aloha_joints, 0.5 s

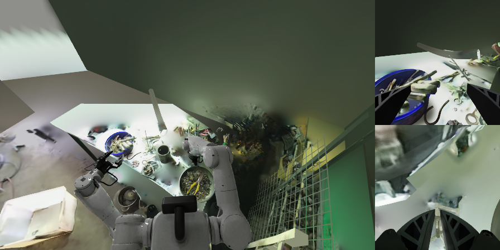R joints 21 -94 -70 -70 -106 -21 -46, 484 -92 22, 2 -14 -99, -99 -14 0, 9. L joints 83 -70 -138 -104 8 39 -76, 463 426 212, 90 -33 -27, -34 -94 1, 90. Camera -84 -28 1147, 64 -2 -77, -4 -100 -1
[1.452, -1.225, -2.401, -1.821, 0.138, 0.681, -1.323, 1.00, 0.370, -1.636, -1.225, -1.221, -1.842, -0.362, -0.800, 0.10]

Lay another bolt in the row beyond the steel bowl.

[1.452, -1.225, -2.401, -1.821, 0.138, 0.681, -1.323, 1.00, 0.418, -1.632, -1.215, -1.239, -1.805, -0.408, -0.826, 0.00]
